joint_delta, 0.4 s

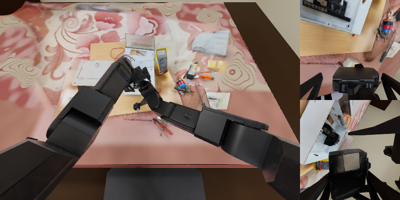R joints -32 6 74 -55 66 -1 31, 629 51 187, 90 36 -26, 7 46 88, 57. L joints 35 -5 -28 57 54 34 -70, 630 72 189, 9 -44 -90, 31 -84 44, 99. Torso joints 100. Base. Camera 218 27 751, 50 0 -87, 0 -100 0

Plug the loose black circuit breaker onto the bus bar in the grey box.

R500500500500500500500478 L503507500479500489512497 B500500500
